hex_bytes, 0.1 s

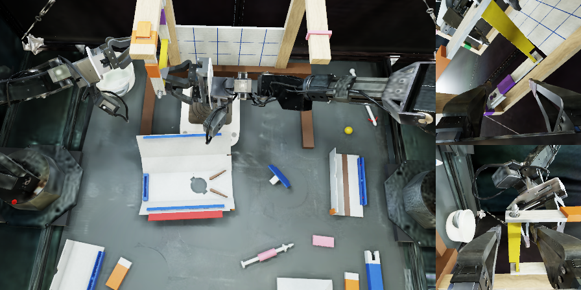R -119 624 384, -100 3 4, -3 -100 -2, 44. L -154 570 446, 89 3 45, -34 70 63, 59. Camera 836, 0 93 36, 100 0 0

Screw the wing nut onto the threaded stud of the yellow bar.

8007FC801800800800EC7800800800800800800000
